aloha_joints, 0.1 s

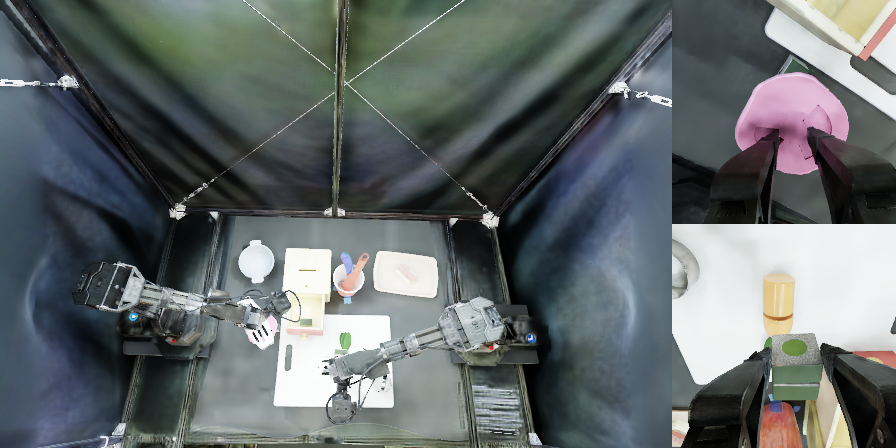R joints 17 23 -10 -4 78 -72, -118 -27 127, 7 0 -100, -2 100 -1, 34. L joints -5 -14 44 4 54 -42, -14 218 94, 5 -8 -100, -82 -57 0, 22. Camera -212 11 1236, 44 -1 -90, 2 -100 2
[-0.095, -0.238, 0.767, 0.063, 0.944, -0.737, 0.36, 0.299, 0.404, -0.177, -0.071, 1.359, -1.263, 0.55]

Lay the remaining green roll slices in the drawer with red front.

[0.065, -0.283, 0.805, 0.057, 0.970, -0.661, 0.17, 0.227, 0.433, -0.277, -0.055, 1.411, -1.333, 0.35]
